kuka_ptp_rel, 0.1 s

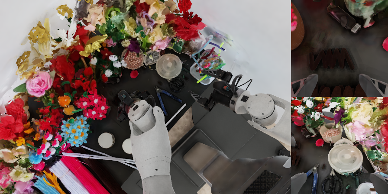R joints -137 -78 86 -108 7 4 1, 251 -183 165, 79 15 -59, 15 -99 -5, 82. L joints 73 -86 -43 -56 -52 31 37, 406 28 47, 41 -4 -91, -8 -100 1, 54. Camera 305 36 1269, 5 -5 -100, -75 -67 0

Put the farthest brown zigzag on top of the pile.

L: PTP_REL {A1 -0.33, A2 -0.25, A3 0.11, A4 0.81, A5 0.07, A6 -0.28, A7 -0.42}
L: GRIP(54.5)
